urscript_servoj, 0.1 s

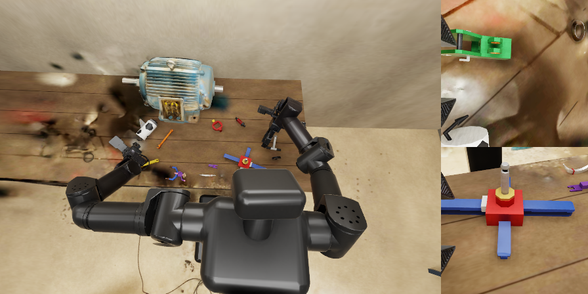R joints -56 -12 58 -39 17 36 102, 407 -138 116, -58 29 -76, 75 -19 -64, 50. L joints 13 82 -36 -94 120 -20 37, 324 648 86, 38 50 -78, 80 -61 0, 55. Camera 50 92 1179, 29 2 -96, 8 -100 0
servoj([-0.9817, -0.2105, 1.0196, -0.6780, 0.2910, 0.6293, 1.7887]) # right
rq_move(132) # right
servoj([0.2218, 1.4232, -0.6286, -1.6426, 2.0916, -0.3440, 0.6429]) # left
rq_move(118) # left

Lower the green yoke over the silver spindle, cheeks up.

rq_move(131) # right
servoj([0.2484, 1.4054, -0.6489, -1.5553, 2.0329, -0.4019, 0.5759]) # left
